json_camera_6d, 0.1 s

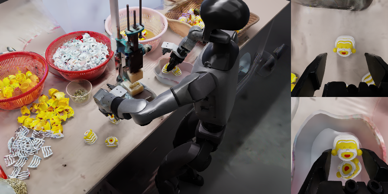R 114 -147 1454, -43 53 73, 28 -69 67, 49. L -134 66 1229, 12 38 92, 75 56 -34, 64. Camera 1004, 0 -68 -73
{"right": {"position": [0.114, -0.147, 1.454], "rotation": [-0.855, -0.498, -0.149, 0.284, -0.688, 0.668], "gripper": 0.049}, "left": {"position": [-0.134, 0.066, 1.229], "rotation": [0.646, -0.731, 0.220, 0.754, 0.564, -0.337], "gripper": 0.064}}

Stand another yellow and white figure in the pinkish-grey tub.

{"right": {"position": [0.111, -0.144, 1.459], "rotation": [-0.850, -0.501, -0.164, 0.278, -0.691, 0.668], "gripper": 0.034}, "left": {"position": [-0.134, 0.067, 1.229], "rotation": [0.646, -0.731, 0.220, 0.753, 0.564, -0.338], "gripper": 0.065}}
